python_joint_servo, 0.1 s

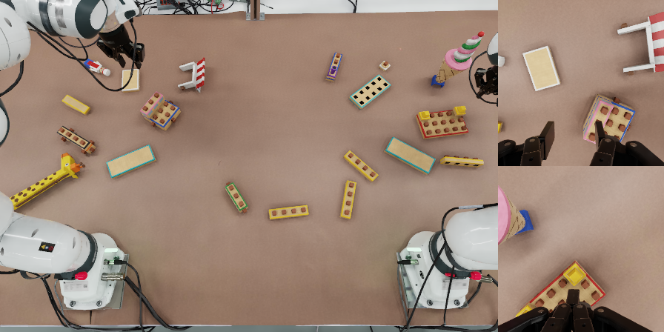R joints -7 9 -16 -129 3 138 10, 496 -728 139, -1 -1 -100, -55 -84 2, 1. L joints -12 12 0 -114 1 125 -2, 580 417 201, -1 0 -100, -18 -98 0, 50. Camera -89 23 1038, 35 1 -94, 0 -100 -1
right.servo_j([-0.119, 0.162, -0.275, -2.253, 0.046, 2.414, 0.171])
right.gripper.move(0.001)
left.servo_j([-0.203, 0.202, 0.002, -1.986, 0.020, 2.188, -0.028])
left.gripper.move(0.050)

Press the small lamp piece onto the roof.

right.servo_j([-0.126, 0.230, -0.265, -2.262, 0.110, 2.498, 0.193])
right.gripper.move(0.039)
